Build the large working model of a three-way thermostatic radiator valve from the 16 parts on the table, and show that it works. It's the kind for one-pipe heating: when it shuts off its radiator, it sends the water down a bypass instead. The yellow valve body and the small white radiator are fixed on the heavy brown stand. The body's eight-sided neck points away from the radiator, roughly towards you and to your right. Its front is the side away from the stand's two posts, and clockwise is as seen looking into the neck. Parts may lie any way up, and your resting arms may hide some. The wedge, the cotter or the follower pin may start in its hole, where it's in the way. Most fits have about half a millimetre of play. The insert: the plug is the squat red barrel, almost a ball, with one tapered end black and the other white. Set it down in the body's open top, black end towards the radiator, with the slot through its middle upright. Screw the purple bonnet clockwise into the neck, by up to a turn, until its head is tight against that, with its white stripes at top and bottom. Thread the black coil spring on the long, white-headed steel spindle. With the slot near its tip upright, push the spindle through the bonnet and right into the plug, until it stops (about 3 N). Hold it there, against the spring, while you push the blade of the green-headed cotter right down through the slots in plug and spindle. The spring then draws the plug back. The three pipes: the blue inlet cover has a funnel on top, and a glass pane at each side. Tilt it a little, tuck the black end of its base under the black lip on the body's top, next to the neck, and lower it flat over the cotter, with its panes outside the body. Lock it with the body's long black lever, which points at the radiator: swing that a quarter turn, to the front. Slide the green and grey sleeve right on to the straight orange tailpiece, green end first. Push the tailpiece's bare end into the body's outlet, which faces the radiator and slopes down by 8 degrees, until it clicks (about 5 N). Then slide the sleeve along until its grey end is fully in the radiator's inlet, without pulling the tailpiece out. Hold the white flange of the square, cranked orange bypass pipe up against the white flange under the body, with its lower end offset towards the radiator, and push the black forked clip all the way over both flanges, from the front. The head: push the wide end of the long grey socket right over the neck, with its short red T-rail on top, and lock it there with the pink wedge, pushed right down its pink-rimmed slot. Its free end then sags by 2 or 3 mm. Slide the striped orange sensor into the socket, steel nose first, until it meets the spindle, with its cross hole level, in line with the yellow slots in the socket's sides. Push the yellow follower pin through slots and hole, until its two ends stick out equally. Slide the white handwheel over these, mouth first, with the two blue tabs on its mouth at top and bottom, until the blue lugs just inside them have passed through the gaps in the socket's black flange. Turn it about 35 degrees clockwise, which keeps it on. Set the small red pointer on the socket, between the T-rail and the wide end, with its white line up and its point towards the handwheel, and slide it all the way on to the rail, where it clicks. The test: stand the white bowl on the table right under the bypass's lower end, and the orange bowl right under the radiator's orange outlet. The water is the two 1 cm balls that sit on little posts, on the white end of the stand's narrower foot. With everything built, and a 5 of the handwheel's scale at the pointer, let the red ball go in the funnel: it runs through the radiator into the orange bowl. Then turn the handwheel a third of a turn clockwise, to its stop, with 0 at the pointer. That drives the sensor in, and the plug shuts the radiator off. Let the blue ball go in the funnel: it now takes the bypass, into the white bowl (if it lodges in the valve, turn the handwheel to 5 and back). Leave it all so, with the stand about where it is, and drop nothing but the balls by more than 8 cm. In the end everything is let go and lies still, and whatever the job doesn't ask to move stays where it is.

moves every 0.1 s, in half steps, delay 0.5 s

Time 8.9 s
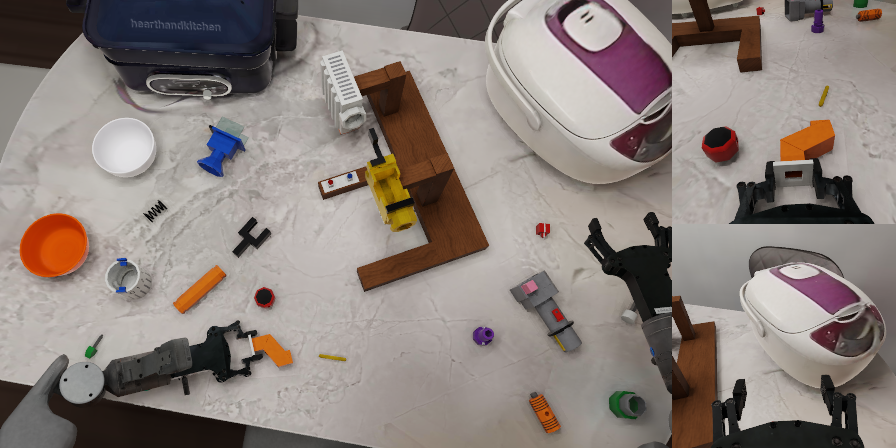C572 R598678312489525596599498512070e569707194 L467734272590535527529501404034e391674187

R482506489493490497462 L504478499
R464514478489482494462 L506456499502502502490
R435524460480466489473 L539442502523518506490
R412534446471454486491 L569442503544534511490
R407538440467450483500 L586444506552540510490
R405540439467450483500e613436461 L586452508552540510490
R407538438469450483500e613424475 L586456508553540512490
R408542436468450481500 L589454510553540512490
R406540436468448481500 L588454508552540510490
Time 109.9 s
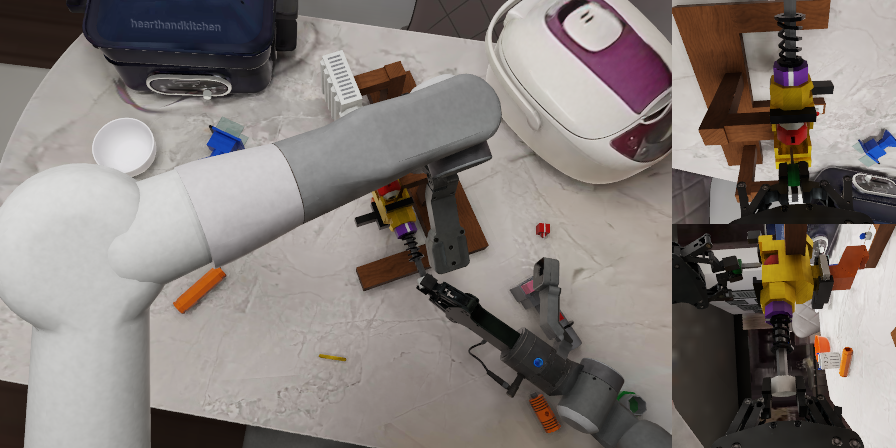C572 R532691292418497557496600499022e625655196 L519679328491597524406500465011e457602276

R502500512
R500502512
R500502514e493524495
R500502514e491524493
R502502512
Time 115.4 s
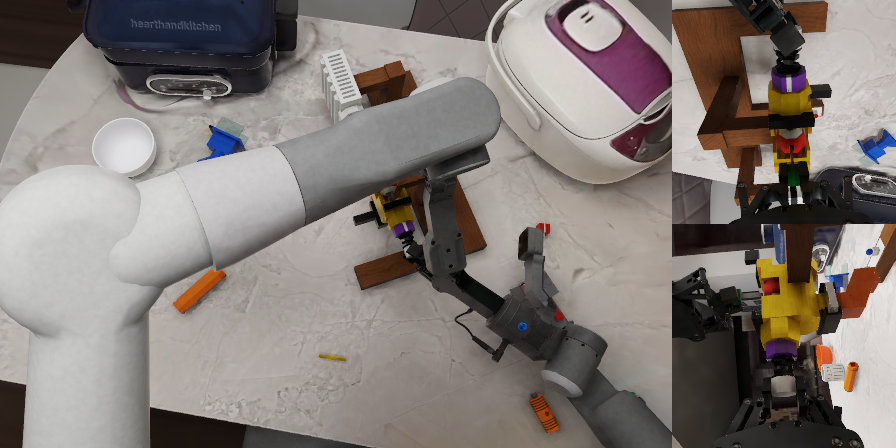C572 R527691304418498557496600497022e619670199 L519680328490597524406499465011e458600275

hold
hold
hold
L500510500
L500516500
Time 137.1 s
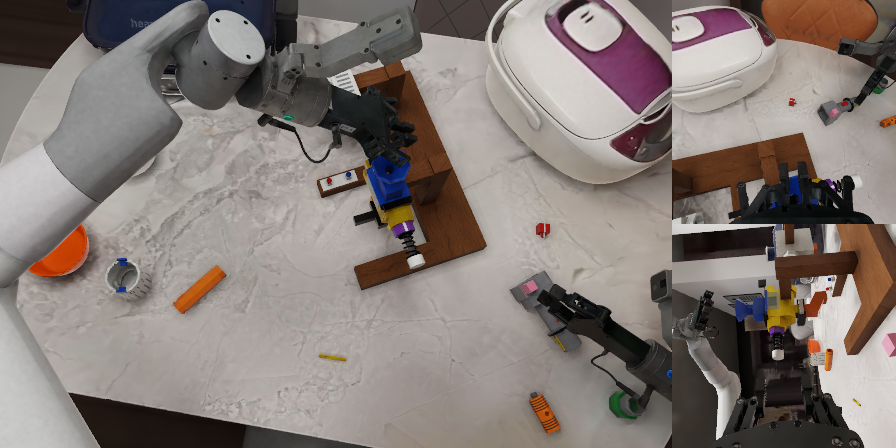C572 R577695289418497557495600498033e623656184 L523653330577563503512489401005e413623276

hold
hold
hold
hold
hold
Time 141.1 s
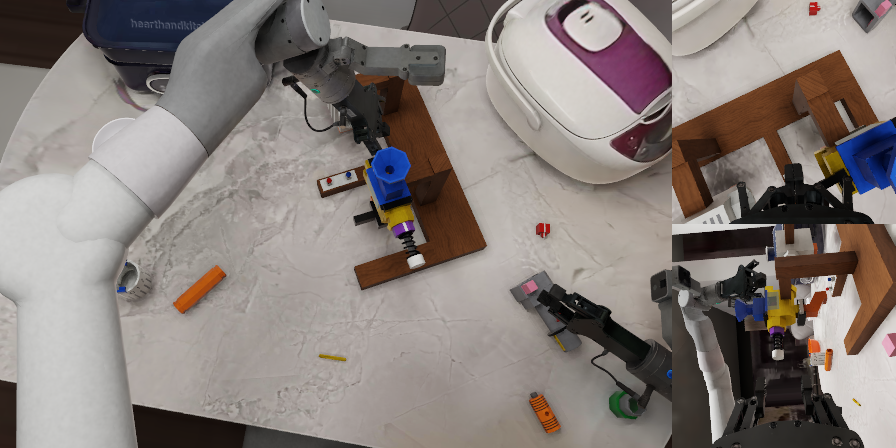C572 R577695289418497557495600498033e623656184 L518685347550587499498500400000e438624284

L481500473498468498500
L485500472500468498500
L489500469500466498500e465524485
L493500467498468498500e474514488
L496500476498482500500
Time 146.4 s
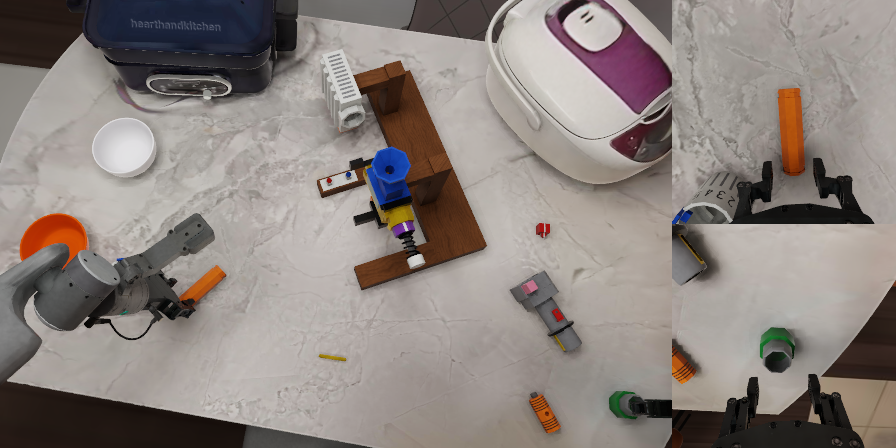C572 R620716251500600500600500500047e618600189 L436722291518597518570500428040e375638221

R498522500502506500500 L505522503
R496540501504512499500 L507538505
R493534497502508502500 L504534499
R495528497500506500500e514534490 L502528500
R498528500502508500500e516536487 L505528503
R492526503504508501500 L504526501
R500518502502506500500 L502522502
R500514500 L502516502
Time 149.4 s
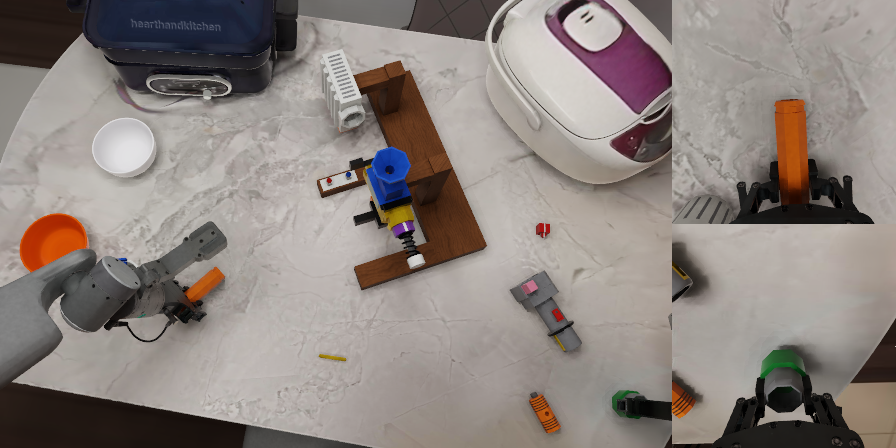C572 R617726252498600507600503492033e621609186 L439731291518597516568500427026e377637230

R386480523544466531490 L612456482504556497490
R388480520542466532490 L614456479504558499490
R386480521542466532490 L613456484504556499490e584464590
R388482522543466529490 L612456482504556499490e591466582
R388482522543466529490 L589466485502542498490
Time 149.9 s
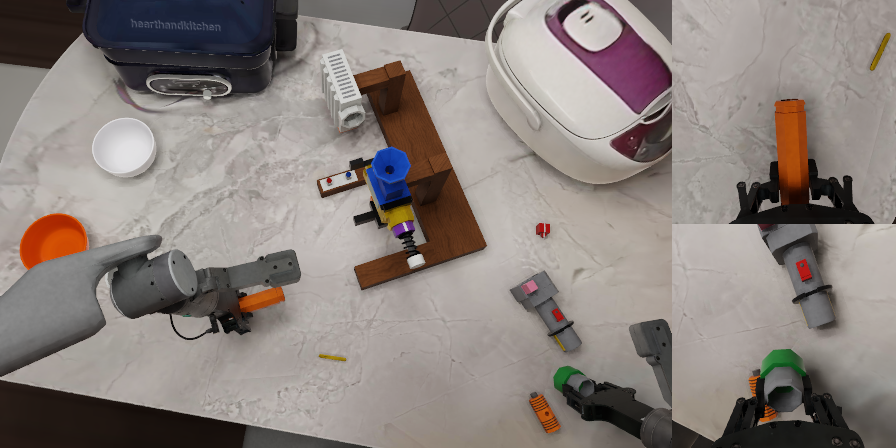C572 R588718259464584541592524531033e617605178 L469718285526596505524499403026e385630249

R388480520542466532490 L565474489502530500490
R388480520542464532490 L533484501502514500490
R388480522544464531490 L513492504502506500490
R388480522544466531490 L501496506
R388480522544466531490 L501496504
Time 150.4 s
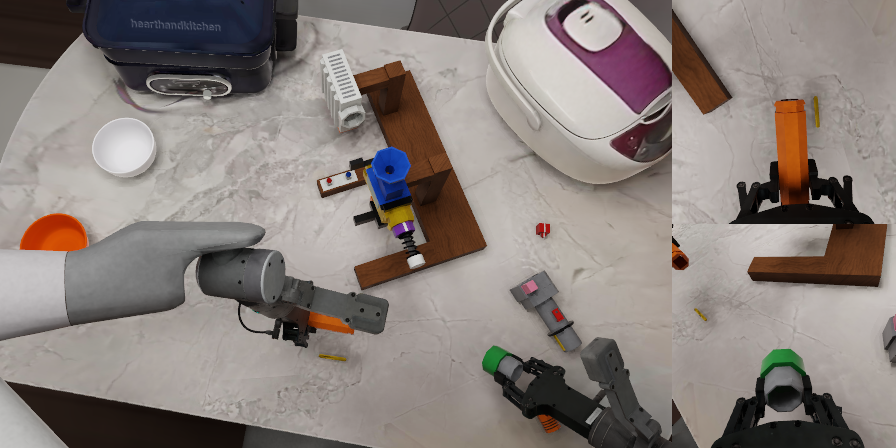C572 R562713264434554552572526565033e622617181 L493709279527596494480499402026e401622268

R414482520534474525490 L502496502
R440484518525482516490 L502496502
R471492511513490508490 Le504484497
R489494506505496503490 Le502486498
R501498504
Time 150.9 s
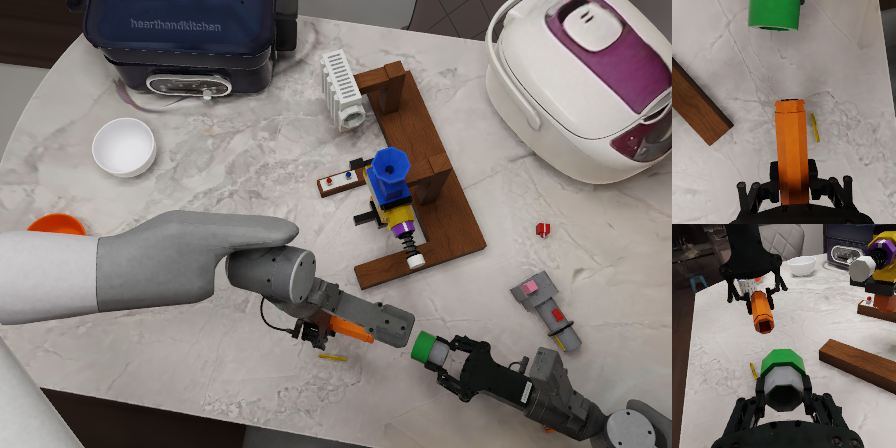C572 R534708269409513539541510591033e627643195 L499707278526596492470500405026e408619272

R500496502
R500496502
R500496502
hold
hold
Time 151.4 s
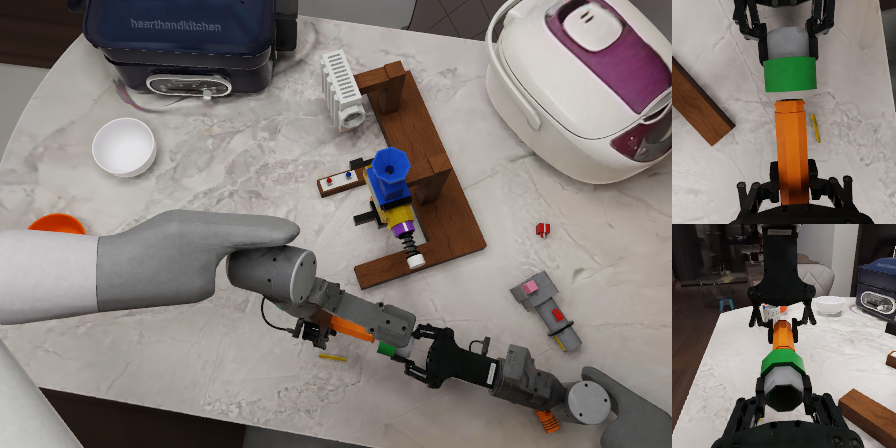C572 R524706271404499529529500596033e625657203 L499707279526596492470501405026e409618272

hold
hold
R494500501498502500490
R490500504
R492500501
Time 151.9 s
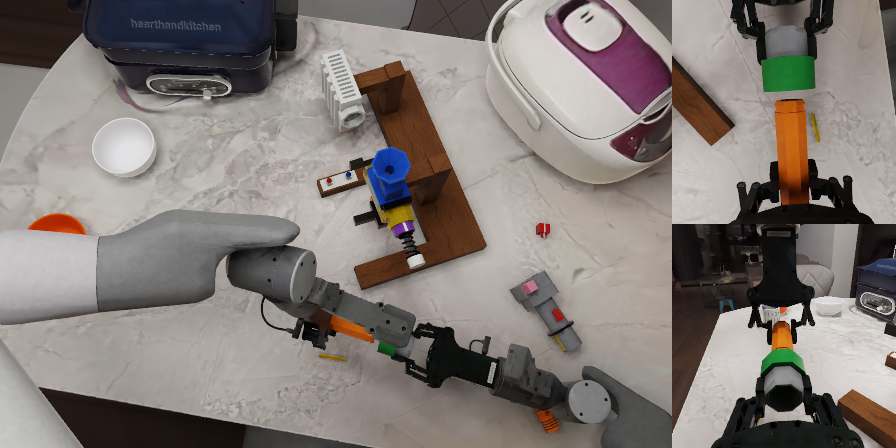C572 R524706272404499529529500596033e625657203 L499707278526596492470500405026e409618272

R496502499
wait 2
R496502499500500502490
R494504499
R492504499
R492502501
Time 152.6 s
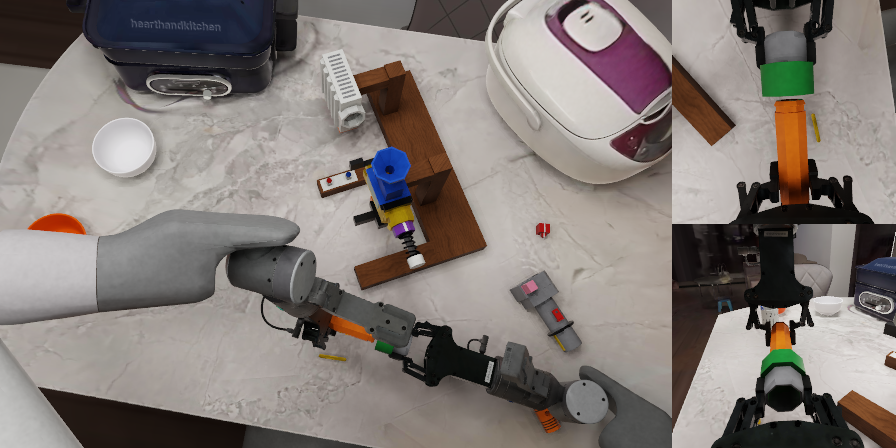C572 R523706272405499530530501595033e624657203 L499707278526596492470500405026e409617272

R492502501
R492502501
R490502502
R490502502
R494502501
hold
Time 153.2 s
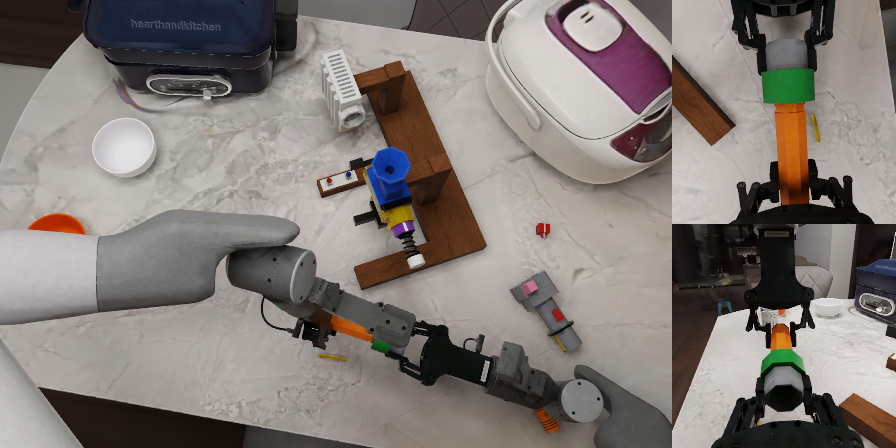C572 R521706273405498530530501595033e624659204 L499707278526596492470500405026e409617272

hold
hold
R488500504
R479500506
R473500508
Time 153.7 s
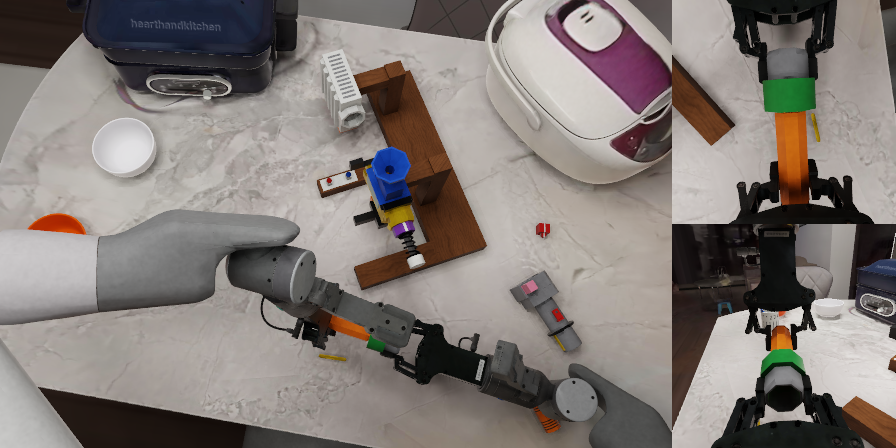C572 R520706273405498530530501595033e624660205 L499707278526596492470500405026e409617272

R473500508
R475500508
R479500506500500498490
R483500505
R490500502
R492500501
R490502504
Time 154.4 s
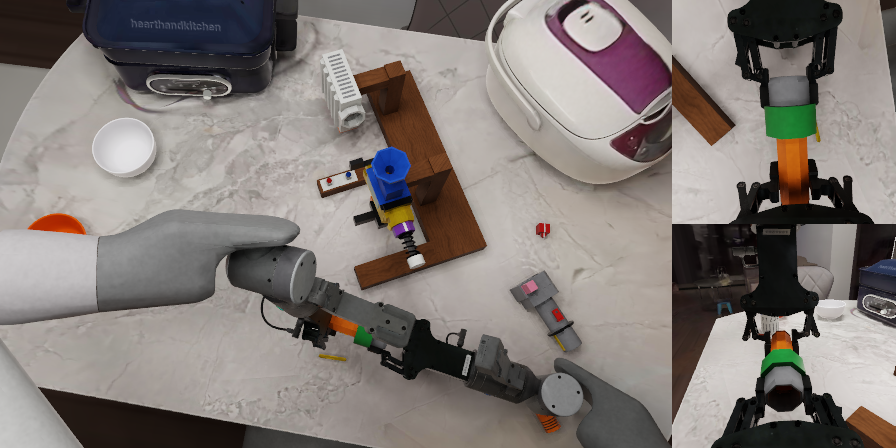C572 R514706275405498530530501595033e622663207 L499707278526596492470500405026e409617272

R487502504
R487500504
R490500504
hold
hold
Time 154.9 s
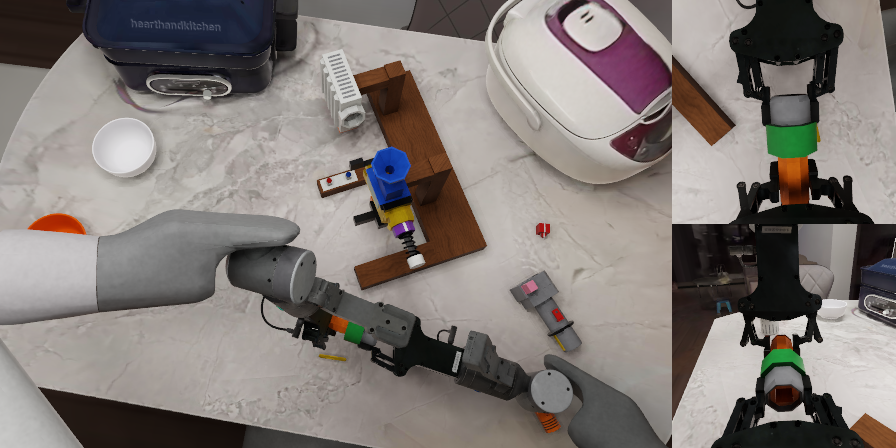C572 R511706276405499530530501595033e621664208 L499707278526596492470500405026e409617272

hold
hold
R500500500500500498514
R500500500500500498512
R502500500500500500510
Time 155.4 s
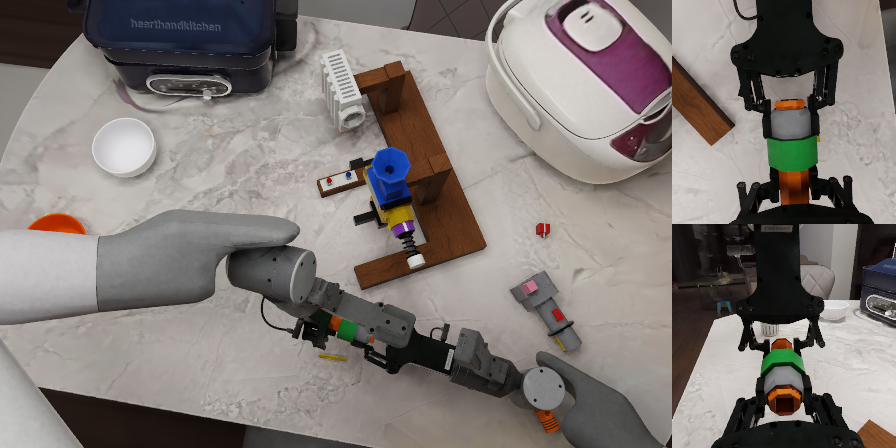C572 R509706277405499530530501595033e621665209 L499707278526596492470500405026e409617272

hold
hold
hold
hold
hold
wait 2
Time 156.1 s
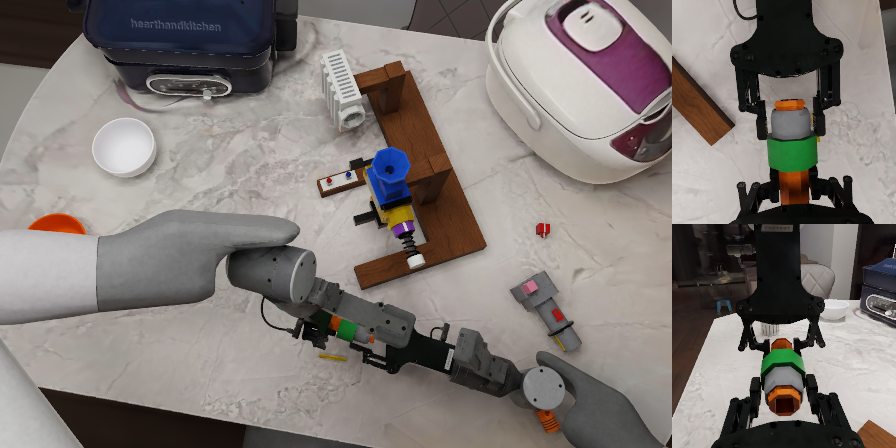C572 R509706277405499530530501595043e621665209 L499707278526596492470500405026e409617272

hold
R515500495
R527500492
R529502491
R517502495
R513502496
R513502496
R515502495
R515502495
R513502496
R513502496
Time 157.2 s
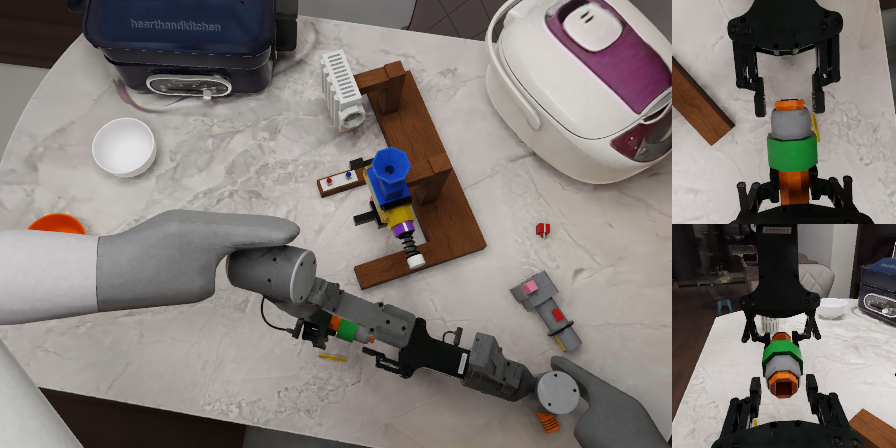C572 R514706275405499530530500595043e622662207 L499707278526596492470500405026e409617272

R512500496
R506502499
hold
hold
hold
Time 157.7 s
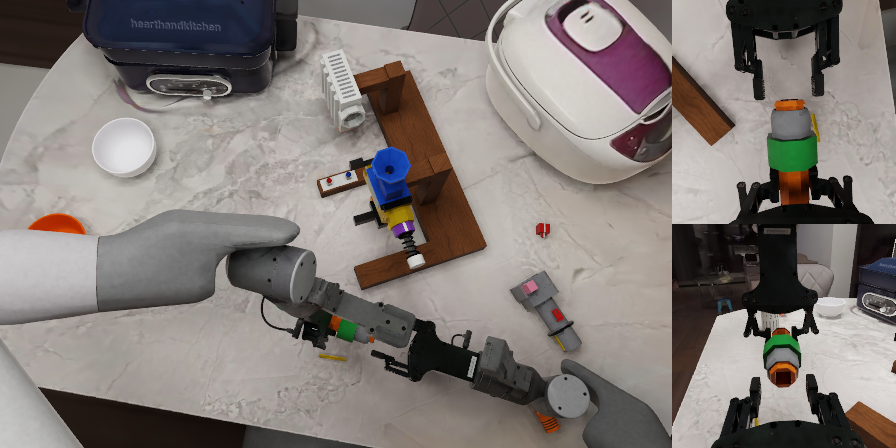C572 R517706274405499530530500595043e623660206 L499707278526596492470500405026e409617272

hold
R510496498509498490500
R520492497519498483500
R538490500535498468500
R550494498546496458500
R561496500549492453500 L501498506497488496490
R563500500549490453500 L504494512493476495490
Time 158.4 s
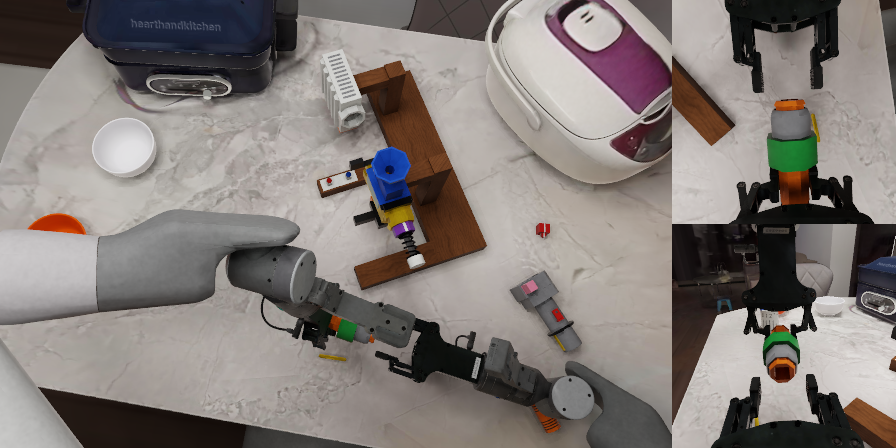C572 R519706273404501529529498596043e624658204 L499707278526596492470500405026e409618272

R567504503549486453500 L502490522488458488490
R567506503545484452500 L501486532485446480490e453534473
R570506505545482452500 L490486540482442475490e441536459
R572508504545478452500 L485484545483444472490
R572510504541474453500 L480486550481444471490
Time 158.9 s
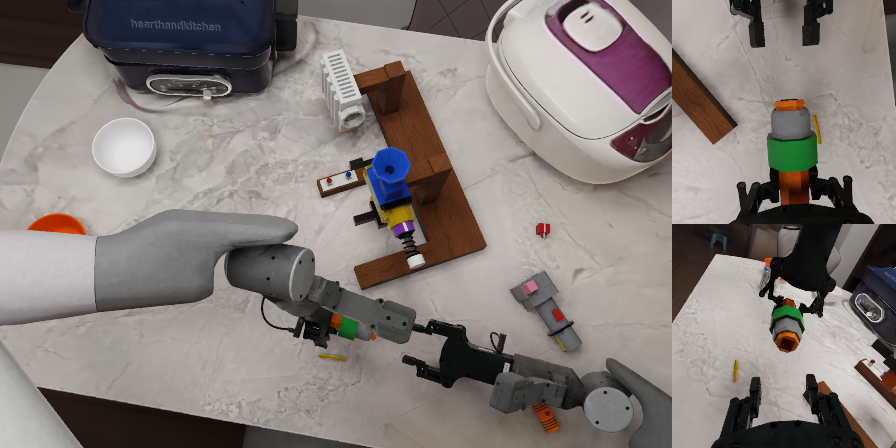C572 R530707272407522528517458589043e627647198 L500706279528596492475499403026e407619271

R572510506539472453500 L480488552479446469490
R572508508539470453500 L476490563477446469490
R573510510537468453500 L475492569477446469490
R569510513533464454500 L477496581473448474490
R567510513531462454500 L480500586470448477490
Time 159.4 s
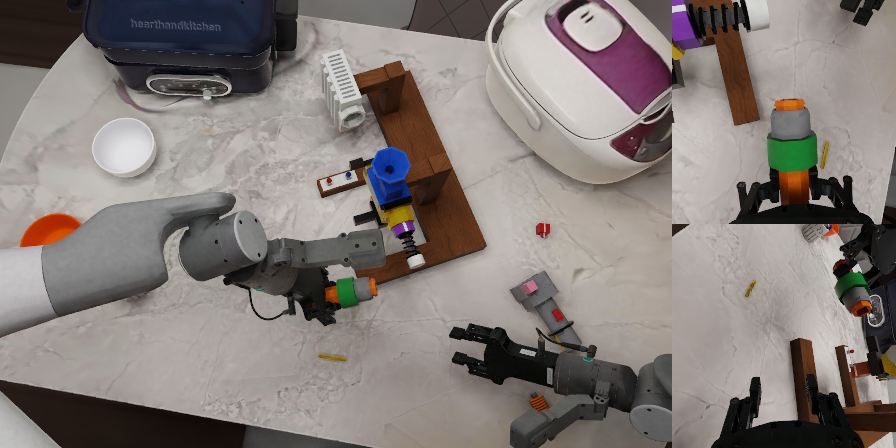C572 R550711272419553526471426561043e627635191 L499701289552586498524483405026e394627262

R566508520529462455500 L493504603468448479490e511528518
R566508520527460455500 L502510609464450480490e526532536
R559506525525458457500 L517516603465454473490
R555508527521458458500 L524518595469454469490
R548506531520460460500 L524516573473458462490
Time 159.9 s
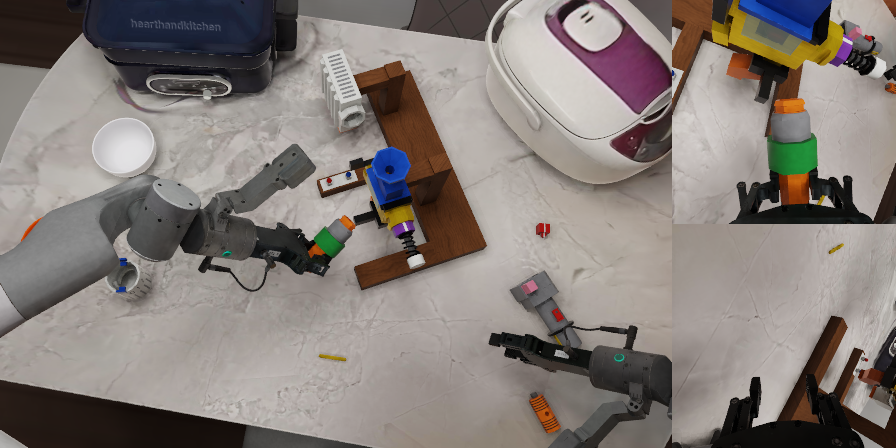C572 R567714273437574523430433525043e627632189 L494699306569572508554456429026e387634255

R542504534518460463500 L523512555479460457490
R534504535517462465500 L518512538482464454490e500570486
R530504536515464467500 L516508526484468454490e499578480
R521504527510472476500 L511508516484470454490
R509502521507480483500 L509508515485472458490
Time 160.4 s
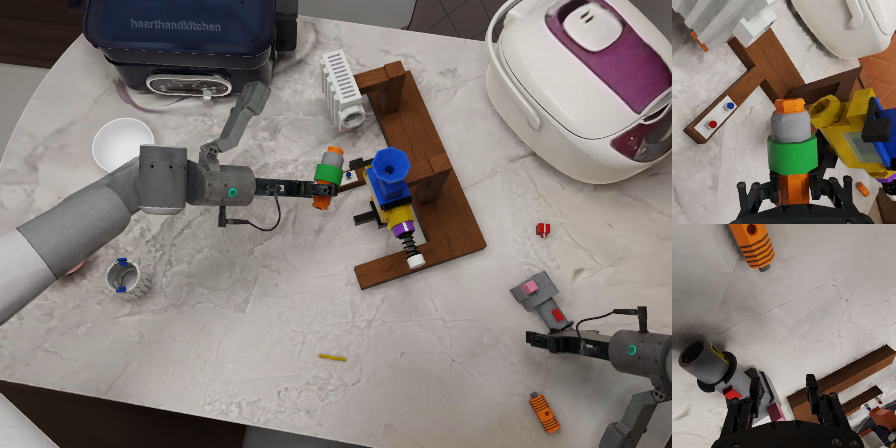C572 R583718278463590522407467482043e627634191 L497700332580556522560425473026e392641261

R504500512505490491500 L510506513485474456490
R499500504 L508504513482472450490
R498500500 L504506510483476460490e530602448
L503508506487482470490
L501504504495492485490
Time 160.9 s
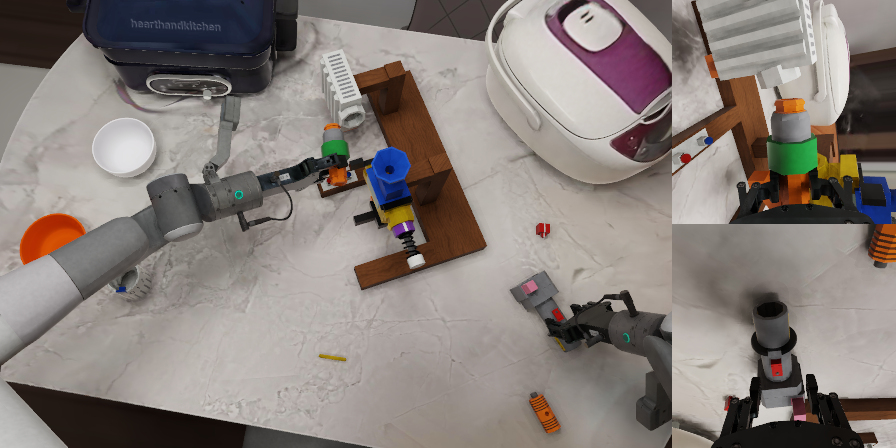C572 R593720286485595526413499450043e628638196 L502699342587523543526403500026e394660257

L500504500497498494490
hold
hold
hold
hold
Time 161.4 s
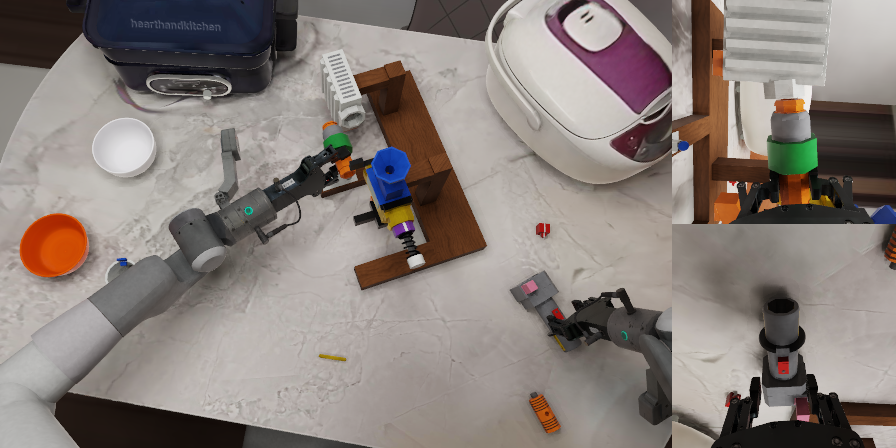C572 R593720287485595526414500449043e628639196 L503699344583504556496401512026e399679248

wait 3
L506500499
L512500500
L510500500500498502490
L508500501e517530481
L510500498e523538478
L506500499
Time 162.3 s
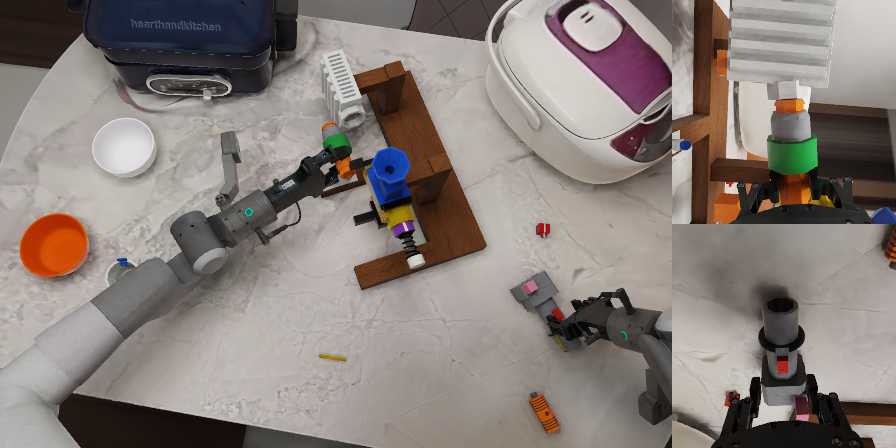C572 R592720287485595526414500449043e628639196 L503700344582503557495401513026e400681247

hold
Le505508495
Le505508495
hold
hold
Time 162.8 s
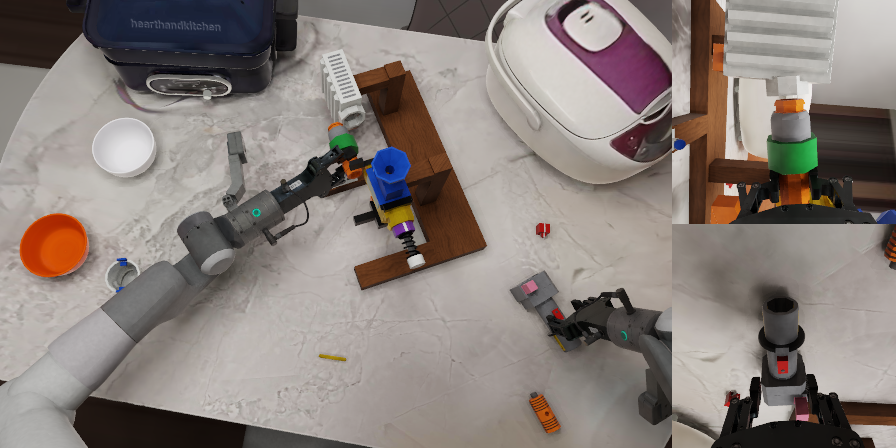C572 R592720287485595526414500449043e628639196 L506700344582504557495401513026e402685245

hold
L498500502
L499500504
hold
Le511514490
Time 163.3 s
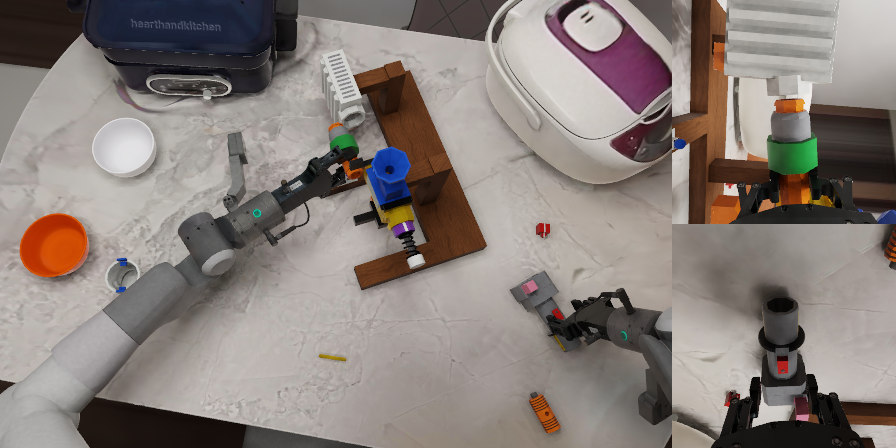C572 R592720287485595526414500449043e628639196 L506700344582504557495401513026e403687244

Le509514490
hold
hold
hold
hold
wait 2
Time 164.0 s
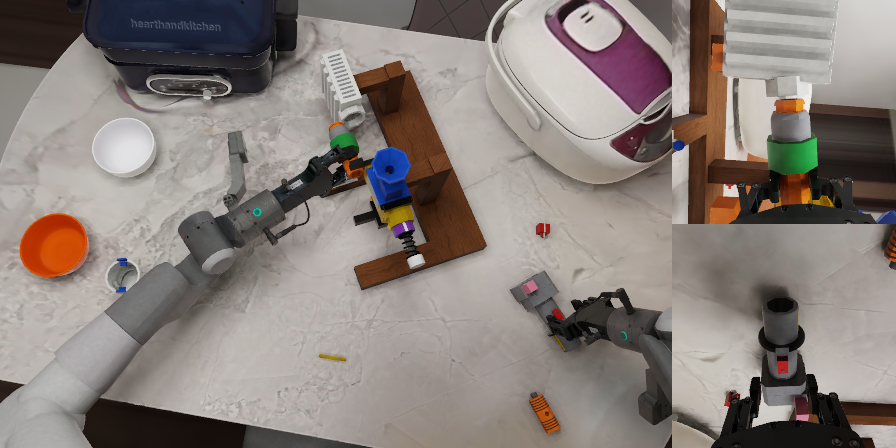C572 R592720287485595526414500449043e628639196 L506700344582503557495401513026e404688244

hold
L500500500498496502490
L502500502499494504490
L510498500
L515500506e533530489
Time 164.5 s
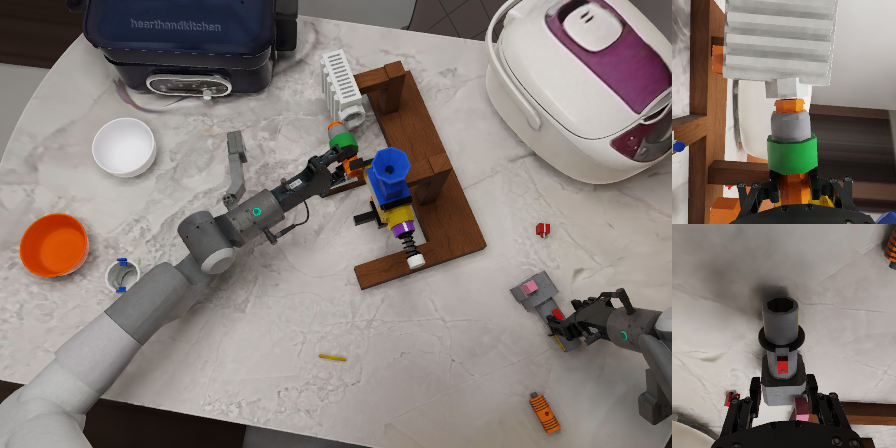C572 R592720287485595526414500449043e628639196 L506700345582504558495401513026e405688243

L519500507e540536487
L518498509
L515500508
L513500506
L511498506e529520493
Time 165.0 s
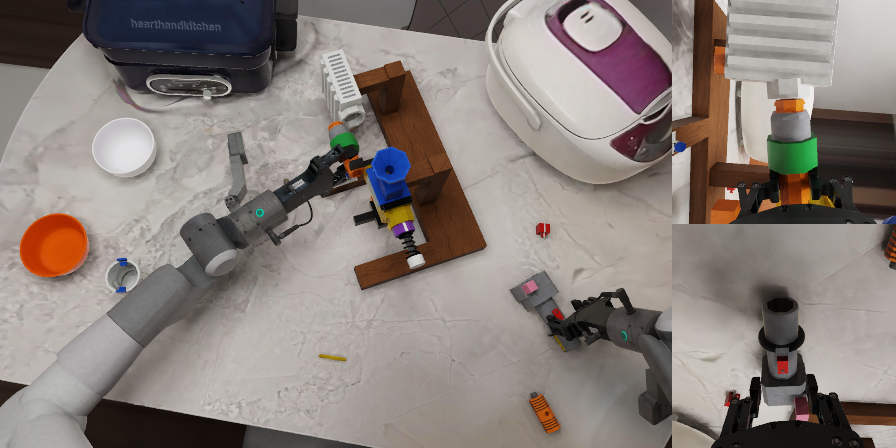C572 R592720287485595526414500449043e628639196 L507700345581506559498401513026e406689243

L511498506e533524491
L511498506
L509500507
L507500505
L503498504e510506498
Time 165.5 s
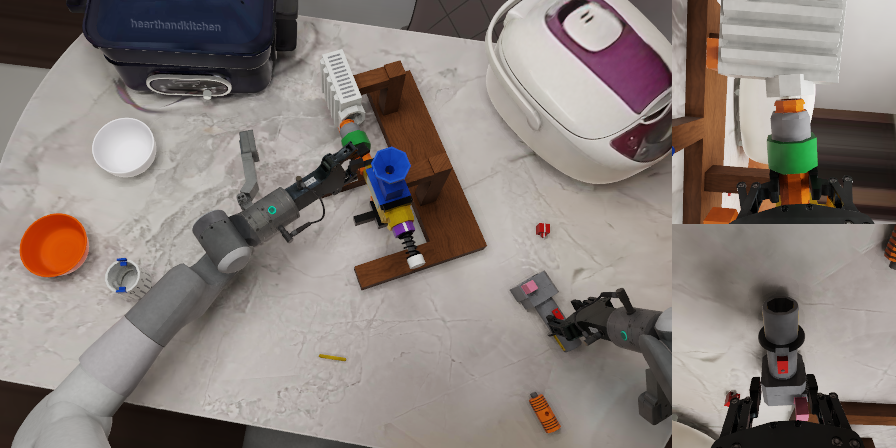C572 R592720287485595526414500449043e628639196 L511700346580506559497401513026e412694242

Le508506497
hold
hold
hold
hold
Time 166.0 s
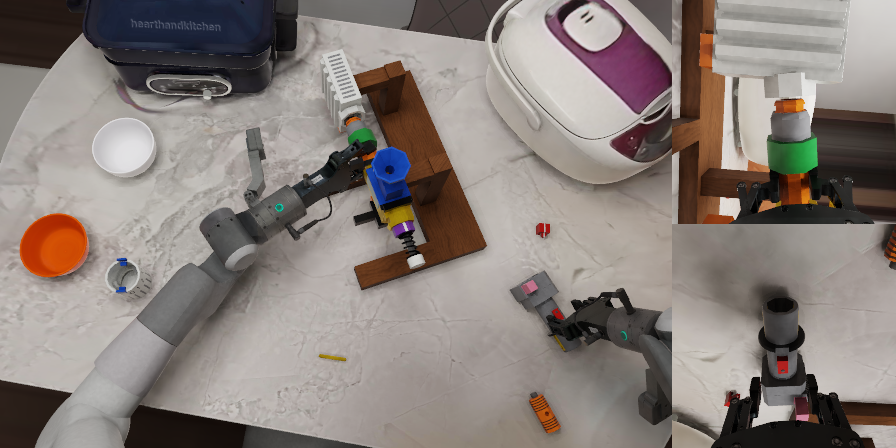C572 R592720287485595526414500449043e628639196 L514700347580505559497401513026e417697242

L500500500500502500490
L501500496
L501498494e512510488
L503496491e514514486
L505496491
L503498495
L504498497
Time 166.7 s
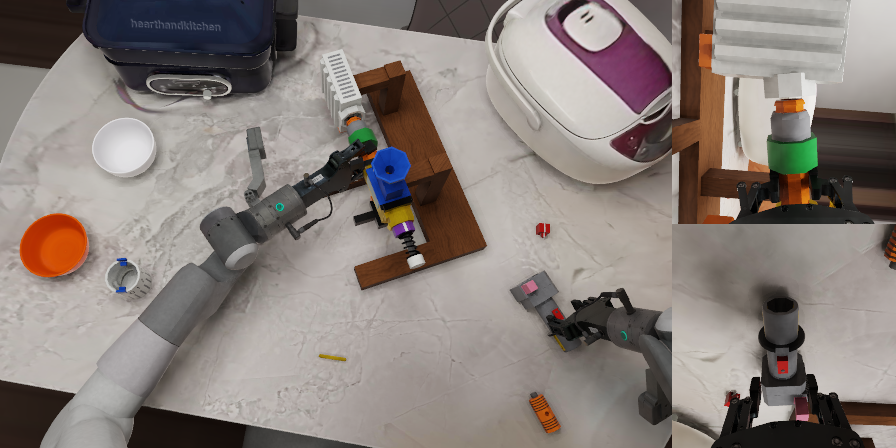C572 R592720287485595526414500449043e628639196 L514700347581505559497401513026e418698241

L502500498
hold
hold
hold
hold
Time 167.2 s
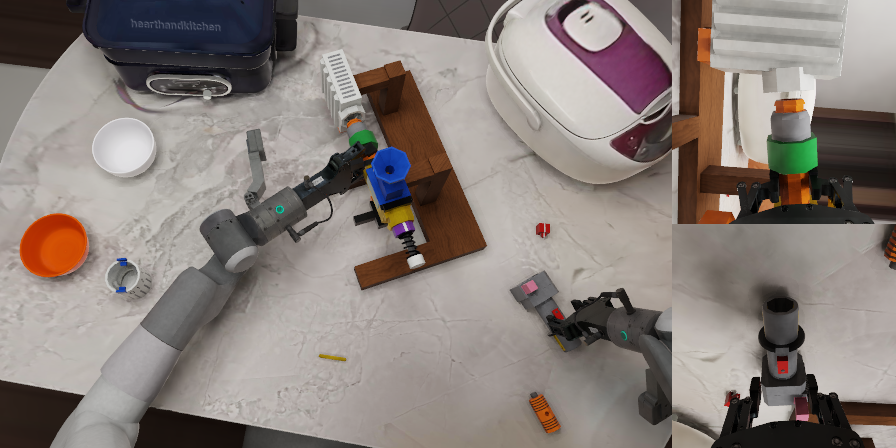C572 R592720287485595526414500449043e628639196 L514700346581505559497401513026e419699239

L503498495
L503498493
L505498491
L505496491
L504496489e510510488
L506496487e512512486
L508496487
L509496482
L509496482
L510496484
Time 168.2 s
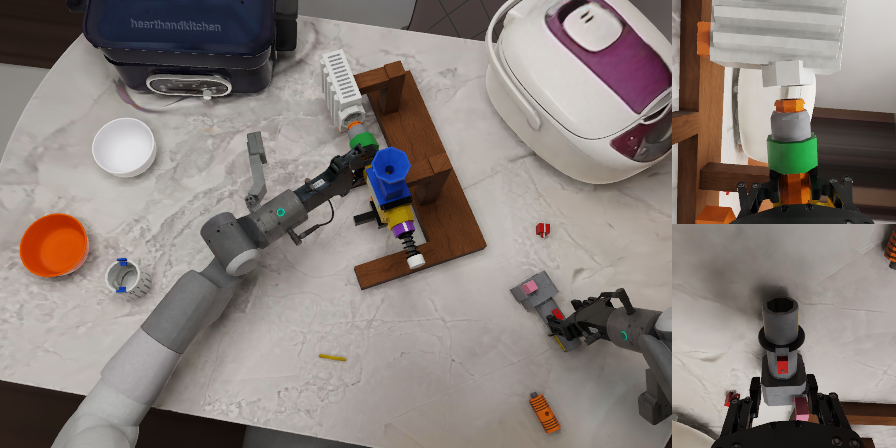C572 R592720287485595526414500449043e628639196 L514699345580506559497401513026e419700238

L512496484502506498490
L512496484502506498490
L512496486
L512496486
L512496486
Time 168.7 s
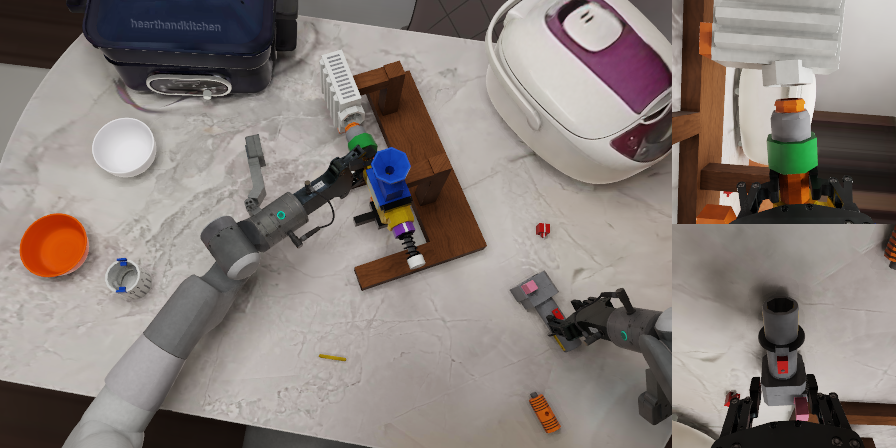C572 R592720287485595526414500449043e628639196 L514699345579506561497401514026e420701236

L512496486
L512496486
L512496486
L512496486
L512496486
L512496486
L509496490
L508496497500506498490
L505496495
L505498493
L505500493
L505500495e511506494
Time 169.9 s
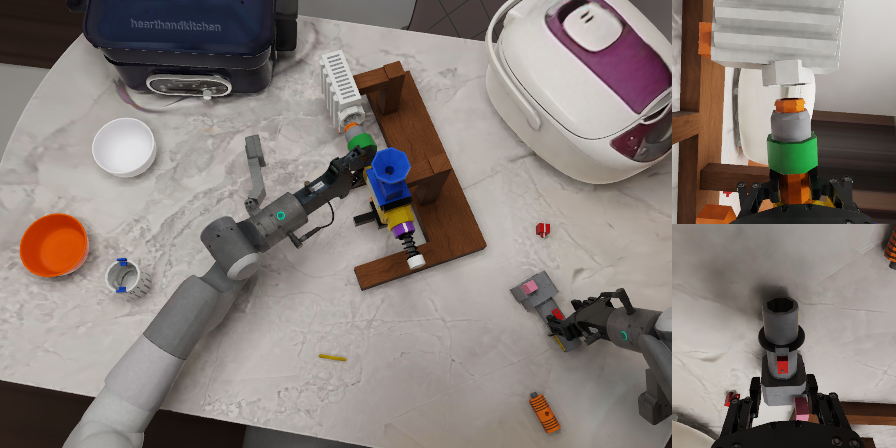C572 R592720287485595526414500449043e628639196 L514699344579505561497401513026e420701236

L507500495e513508494
L508500497
L510500496
L510498496
L510496496
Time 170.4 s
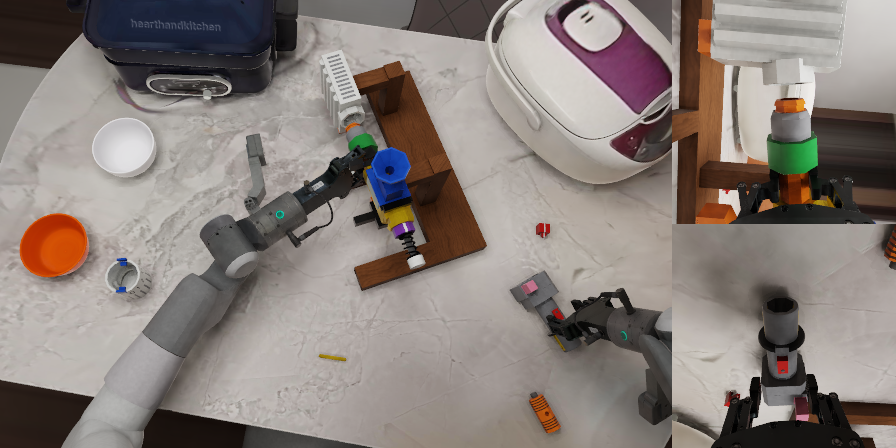C572 R592720287485595526414500449043e628639196 L514699344580505559496401513026e421701237

L508496497
L508496497
L505496495
L505496495
L507498495
L509498492
L510496488
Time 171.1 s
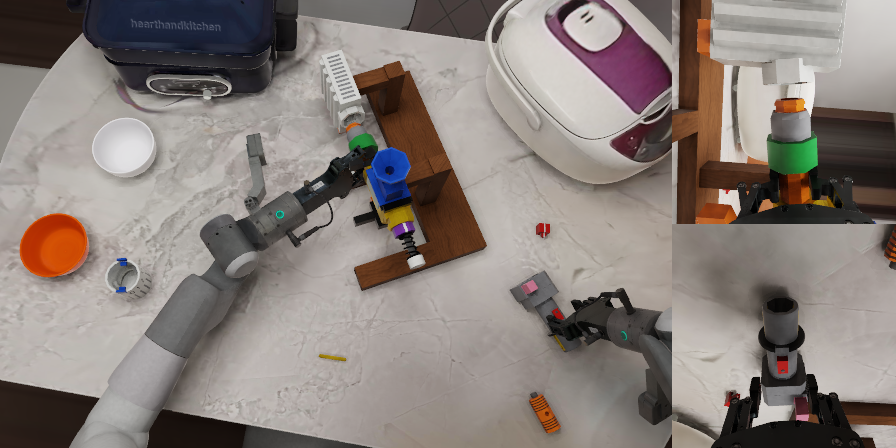C572 R592720287485595526414500449043e628639196 L514699344580505559496401513026e422702236

L510496484e510508486
L511496480e510508484
L511496482
L512496484
L512496486
L512496486
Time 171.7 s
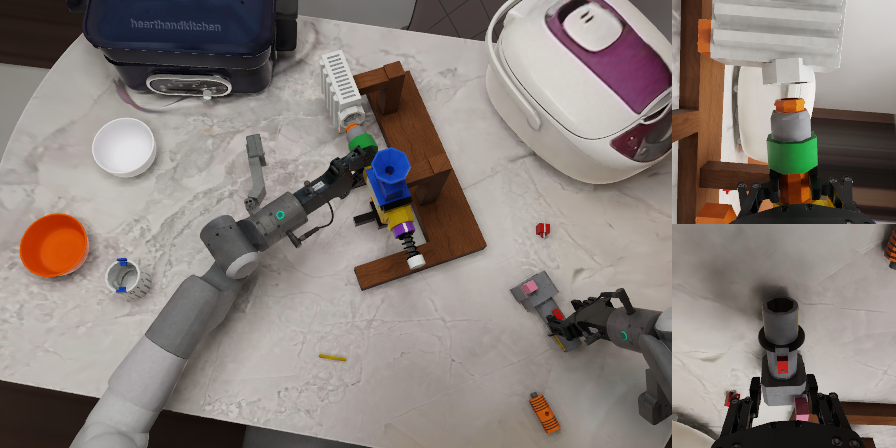C572 R592720287485595526414500449043e628639196 L514699344580506560497401513026e422702235

L512496486
L512496486
L512496486
L512496486
L512496486
L512496486
L512496486
L512496486
L512496486
L509494490
L505494495500504498490
L505494493
L503496493
L505498493
L505500493
L507502493
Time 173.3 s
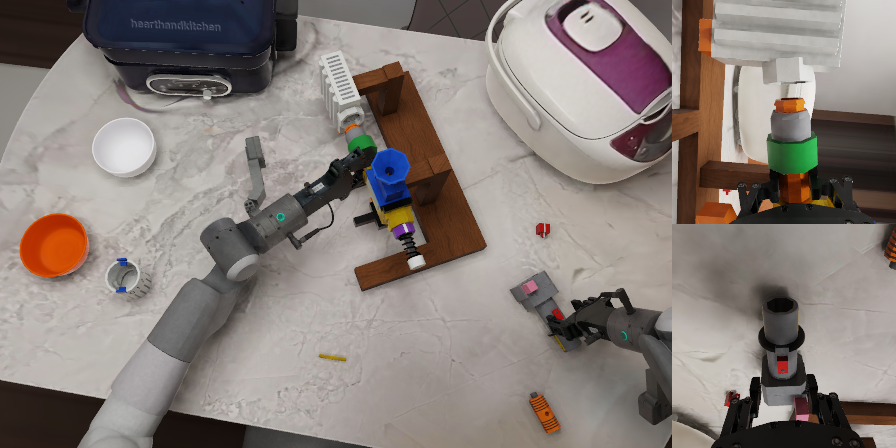C572 R592720287485595526414500449043e628639196 L514699344580506560496401514026e423703234

L509502494
L511500494
L512498496
L512496496
L509494494
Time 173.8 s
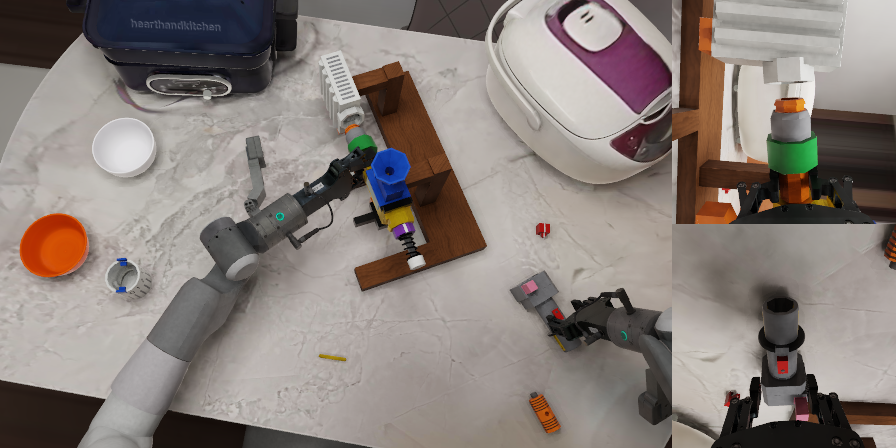C572 R592720287485595526414500449043e628639196 L514699344580505560496401514026e423703234

L507494495
L505494493
L507496493
L507498495
L509498490
